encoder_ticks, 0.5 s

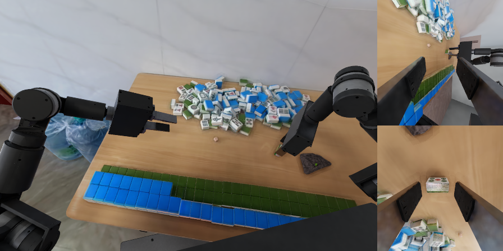R joints 138 -55 51 110 62 -116 7, 401 -411 43, 5 5 -100, -70 72 1, 50. L joints -122 -103 122 -92 -55 80 -39, 490 -28 160, -3 -89 -45, -17 -44 88, 46. Torso joints 467. Base. Head -12 52. Camera 149 -17 589, 60 -13 -79, -20 -98 1
3616,1417,2629,3295,2748,726,2131,50,665,876,3432,1000,1424,2959,1606,46,467,0,0,2048,1911,2638

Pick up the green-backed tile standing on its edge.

3586,1419,2617,3283,2719,761,2114,45,665,876,3432,1000,1424,2959,1606,45,467,0,0,2048,1912,2638
